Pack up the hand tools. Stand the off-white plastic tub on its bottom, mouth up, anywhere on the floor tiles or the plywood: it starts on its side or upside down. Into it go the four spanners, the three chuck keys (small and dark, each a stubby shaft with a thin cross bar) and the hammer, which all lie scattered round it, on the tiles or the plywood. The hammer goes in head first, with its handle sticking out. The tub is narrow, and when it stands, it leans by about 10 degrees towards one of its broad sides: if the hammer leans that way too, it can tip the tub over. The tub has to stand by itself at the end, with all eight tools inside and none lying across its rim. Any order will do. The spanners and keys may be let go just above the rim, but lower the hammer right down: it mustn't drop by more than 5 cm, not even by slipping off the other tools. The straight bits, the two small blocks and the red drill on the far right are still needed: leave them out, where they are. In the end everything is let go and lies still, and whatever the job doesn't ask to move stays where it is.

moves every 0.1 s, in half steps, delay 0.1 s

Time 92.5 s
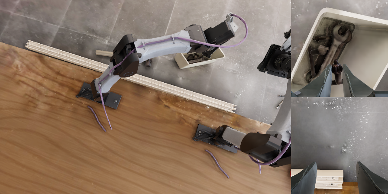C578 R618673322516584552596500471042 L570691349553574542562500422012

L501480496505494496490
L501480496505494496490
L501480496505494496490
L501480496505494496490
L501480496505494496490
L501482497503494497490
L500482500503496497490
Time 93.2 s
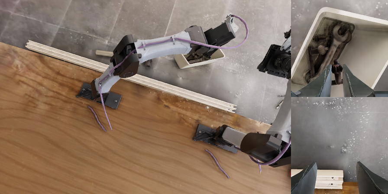C578 R618673322516584552596500471042 L570691348552574543563501423012

L499482503
L501482502
L501482502
L501482502
L503482501501498496532
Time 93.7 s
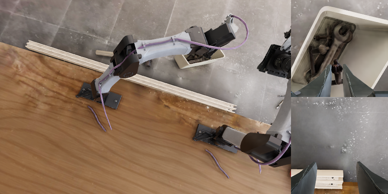C578 R618673322516584552596500471042 L570691349551573544564502423012

L503482501501498496532
L503482501501500496524
L502482499
L502484499
L502482499
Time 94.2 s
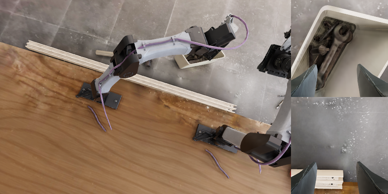C578 R618673322516584552596500471042 L570691349551573544564501423043

L502484499
L502484499
L482468502501504496518
L461454504501508496518
L433450507502516493511
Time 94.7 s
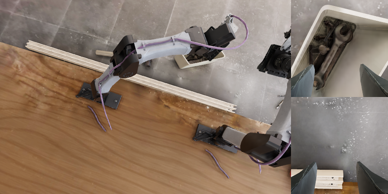C578 R618673322516584552596500471042 L567689348552573544563501423060

L420450507501524491500
L412462514501526496500
L412480514501530497500
L415494509501532497500
L415500505500534500500
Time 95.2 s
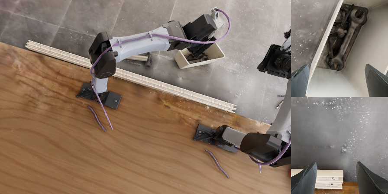C578 R618673322516584552596500471042 L551684351559570539555500417060

L415500505499534498500
L417502504501536496500
L418504502501536496500
L420508499501536496500
L422510499501538496500
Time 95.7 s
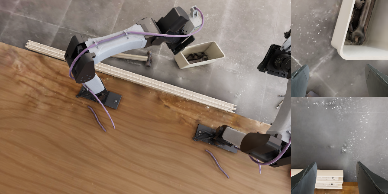C578 R618673322516584552596500471042 L533685353565570530543499410060

L423512498501538496500
L423514498502538493500
L422518494502538493500
L424520494502540493500
L426522493501540491500
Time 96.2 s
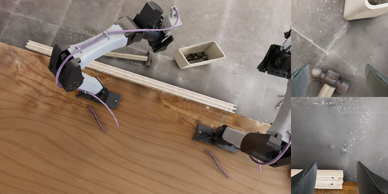C578 R618673322516584552596500471042 L515689356569570520529499404060

L427526490501542491500
L429526490501542491500
L434526490503542489500
L436528492504542486500
L438528491506542485500
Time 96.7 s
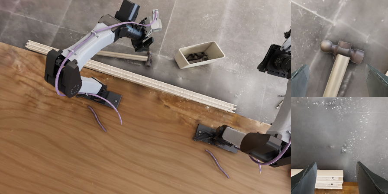C578 R618673322516584552596500471042 L497696357571570508514496401060

L447530492508540485500
L458532495507538483500
L468536494505534484500
L475534494504530486500
L481526494504526486500
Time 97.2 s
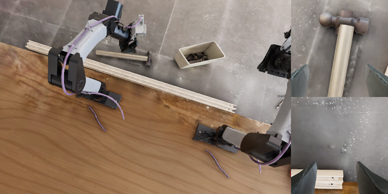C578 R618673322516584551596500471042 L486702358573569497498497400060

L492516494502520487500
L498516494502516487500
L502516493500512487500
L499520492498510488500
L499522490494510489500
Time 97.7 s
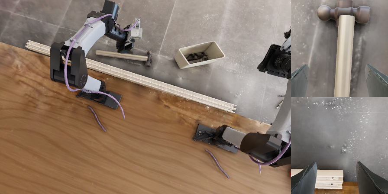C578 R618673322516584551596500471042 L484706358573568493490501401060

L499522492494510489500
L499520492494508489500
L499516492496508489500
L501510491496506489500
L503506491494504489500
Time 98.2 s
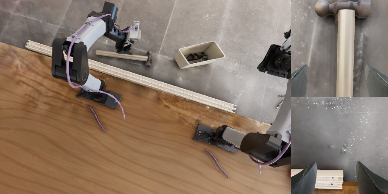C578 R618673322516584551596500471042 L483709359573568491486502401060

L504504488494502489500
L504504488492502490500
L504504488492502490500
L506502492494502489500
L506502492492500490500
L505502490492500490500
L505502490492500490500
L505502490492500490500
L505502490492500490500
L505502490492500490500
L505504490492500490500
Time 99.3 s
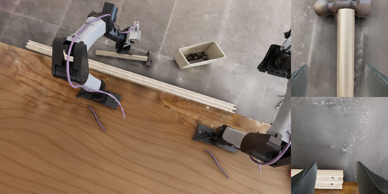C578 R618673322516584551596500471042 L483709358574566490486501401060

L504502492493502492500
L504502494496502493500
hold
hold
hold
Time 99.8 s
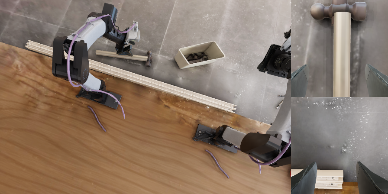C578 R618673322516584551596500471042 L483709357575565489485500401060

hold
hold
hold
hold
hold
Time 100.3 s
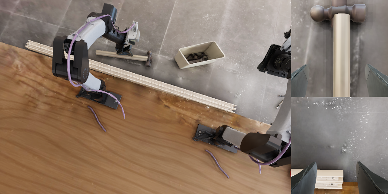C578 R618673322516584551596500471042 L483709357576563488485500401060

hold
L472514503501500502500
L445526506499500504500
L447526507502502506500
L454538509508508506500
L453552509511510509500
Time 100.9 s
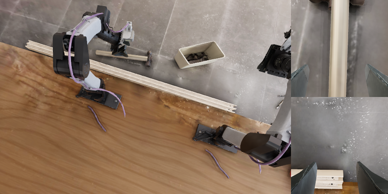C578 R618673322516584551596500471042 L476713358576564488487498401060

L457550504508508510500
L467556502508508510500
L475562506509506508500
L480562502504504507500
L485554499501504508500
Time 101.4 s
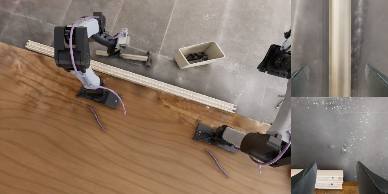C578 R618673322516584551596500471042 L470725358575565488485499401060

L490542501503504508460
L491538503502502506460
L492526501502502506460
L492520501502502506475
L492520501501502508475
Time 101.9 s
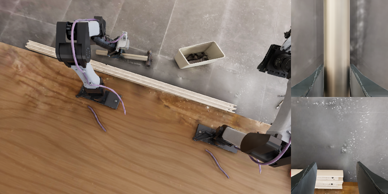C578 R618673322516584551596500471042 L470729358575565488484499401026

L492520501501502508475
L491498505504502507490
L493478511509502508490
L498434520525506511490
L500390532542510511490
L511352539557512513490
L529332543565514506490
L542326530565516506490
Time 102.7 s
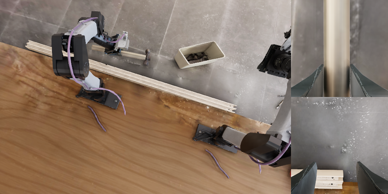C578 R618673322516584551596500471042 L468714359567574496478515404026

L546328518559514506490
L554330510557512506490
L557330506559510506490
L568332501559508508490
L572334495558506508490
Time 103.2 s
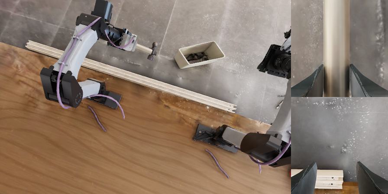C578 R618673322516584551596500471042 L481686357561579513459545420026

L580342493556502509490
L580350494558500508490
L585360497558496510490
L588370505560494510490
L580386512555492507490
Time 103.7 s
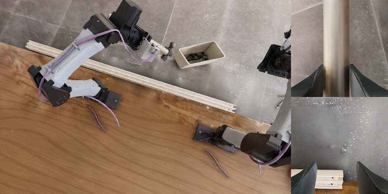C578 R618673322516584551596500471042 L500669351555580525443557441026

L567394518554488503490
L561390520552488498490
L563388517553490493490
L566388514552492491490
L569388511552494491490
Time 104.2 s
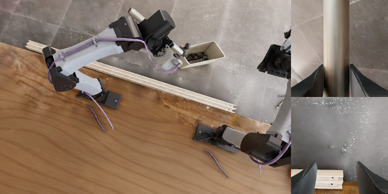C578 R618673322516584551596500471042 L516663349548579539432561459026

L546396517542492486490
L547394516544492486490
L551392513546494485490
L559392508548498486490
L549398509542496486490
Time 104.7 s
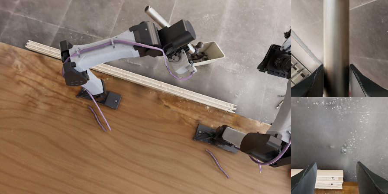C578 R618673322516584551596500471042 L531659347547573549427564474026

L536398513539494485490
L528394514539494483490
L521394512536494482490
L516396511532492481490
L517390513528490482490
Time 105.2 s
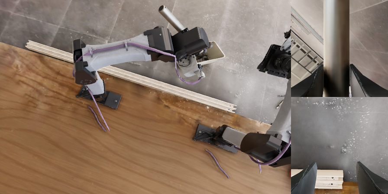C578 R618673322516584551596500471042 L537656347547570554425564483026

L518382515523490482490
L509390514521490480490
L498400513520490479490
L489410510521490480490
L489416510519490481490
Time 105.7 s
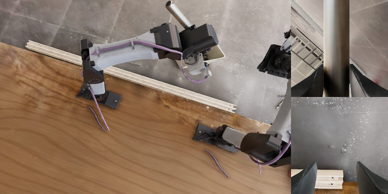C578 R618673322516584551596500471042 L541652348546569555424563485026

L489416510519488481490
L489416510518488479490
L490416509520488479490
L489416510520488479490
L489416510518490479490
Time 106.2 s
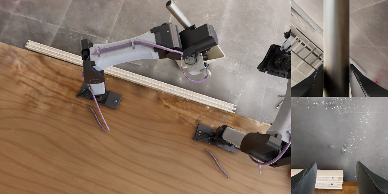C578 R618673322516584551596500471042 L541652348546569556423562485026

L490416509518490479490
L490416509518490477490
L490416509518490477490
L490416509518490479490
L500500500500500500490
hold
L500494500
L499472504508496493490
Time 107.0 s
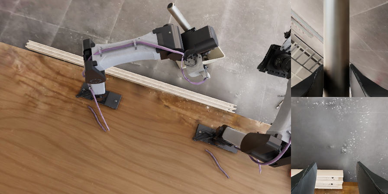C578 R618673322516584551596500471042 L542658346544575550420558484026

L494452508513494487490
L491448511513494487490
L491448511513492487490
L490444527520490491490
L487440542528486495490
L492470539532482508490
L496500531533478518490
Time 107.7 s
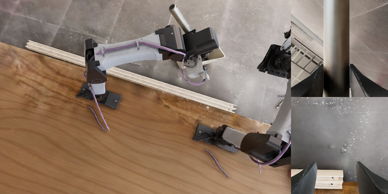C578 R618673322516584551596500471042 L542659347541574553418555486026

L499498522530480515490
L497502522524482509490
L496500518520486504490
L491498518518488504490
L485522520516488505490
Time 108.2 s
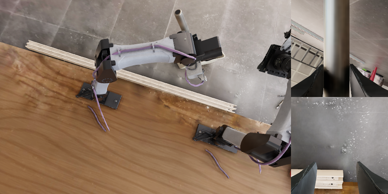C578 R618673322516584551596500471042 L542671350525577558410541485026

L483538518516490505490
L480526517516490503490
L483512518516490499490
L492500520518492492490
L490496520518492492490
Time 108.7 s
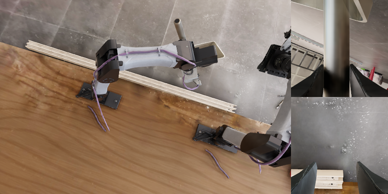C578 R618673322516584551596500471042 L541686350520579558408535484026

L488488521516492492490
L490478520518492492490
L490474520518492492490
L490470520516492492490
L490470520516492492490
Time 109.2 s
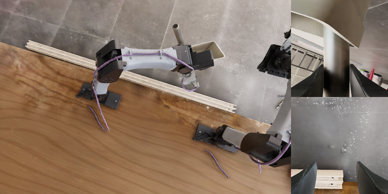C578 R618673322516584551596500471042 L541691350521578559408536484026

L489474518515492493490
L487480519515492495490
L487484517513492496490
L487482517513492496490
L486482515512494498490
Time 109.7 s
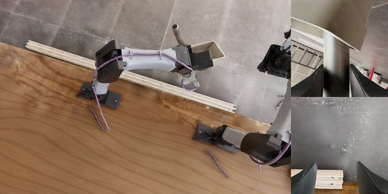C578 R618673322516584551596500471042 L541691351522577560409538485026

L488482515512494498490
L488482515512492498490
L488482515510492499490
L488480515510492499490
L488480515512492498490
L488480515512492498490
L488482515510492499490
L488480515512492498490
L488480515512492498490
L488480515510492499490
L488480515510492499490
L488480515512492498490
L488470515512492498540
L487460513512492498540
L487460513509492497534
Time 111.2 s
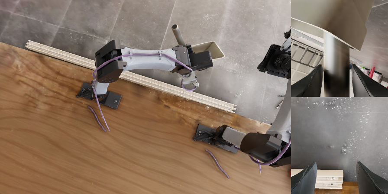C578 R618673322516584551596500471042 L540691351520576561408537485064

L495462510508494493500
L504452486508494491500
L506444460508494491500
L512432441509494489500
L521430424508494485500
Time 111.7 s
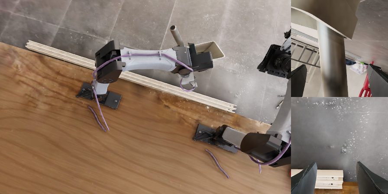C578 R618673322516584551596500471042 L539686345518577561407533486066

L520434428508492485500
L522428425508490485500
L519422418507490489500
L520424428508490485500
L520432445506490481500
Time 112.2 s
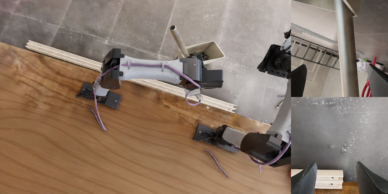C578 R618673322516584551596500471042 L542674330519576562407534487066

L512456473508490485500
L509476489506492487500
L507488496508492491500
L505490496506494494500
L505490496506496494500
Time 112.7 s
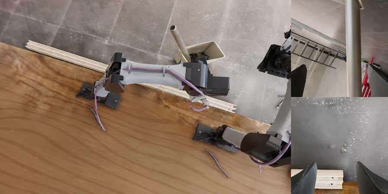C578 R618673322516584551596500471042 L543670327520576562409538484066

L505488496506496494500
L503488497507496496500
L503488497507496496500
L505488496506496494500
L505488496506496494500
L505488496506498494500
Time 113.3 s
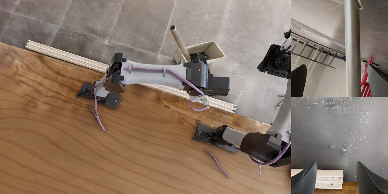C578 R618673322516584551596500471042 L542670327520576562409538483066

L505488496506498494500
L503488497507498496500
L503488497507498496500
L503488497507498496500
L503488497507498496500
L503488497507498496500
L503488497507498496500
L503490497507498496500
L503492497505498496500
L502496499
hold
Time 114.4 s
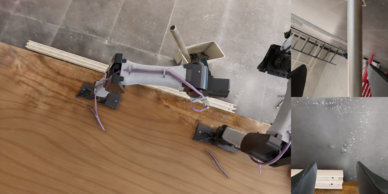C578 R618673322516584551596500471042 L543668326521574565410540484066

hold
